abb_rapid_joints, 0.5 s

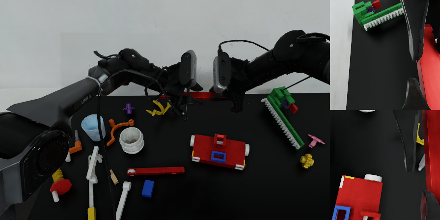R joints 14 105 -86 34 50 -95, 432 -97 248, 35 51 -79, 93 -8 36, 18. L joints -23 122 -103 -56 53 107, 434 -51 241, 15 -78 -61, -93 10 -36, 38. Camera 20 25 635, 68 3 -73, -1 -100 -4
T_ROB_R: MoveAbsJ [13.5,105.4,-86.3,33.7,49.8,-95.3], vmax, fine, tool0;
T_ROB_R: g_MoveTo 17.8;
T_ROB_L: MoveAbsJ [-22.7,122.3,-103.1,-55.7,53.3,106.9], vmax, fine, tool0;
T_ROB_L: g_MoveTo 38.1;

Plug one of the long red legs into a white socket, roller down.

T_ROB_R: g_MoveTo 0.0;
T_ROB_L: MoveAbsJ [-22.7,122.6,-103.3,-55.7,52.7,106.5], vmax, fine, tool0;
T_ROB_L: g_MoveTo 32.9;
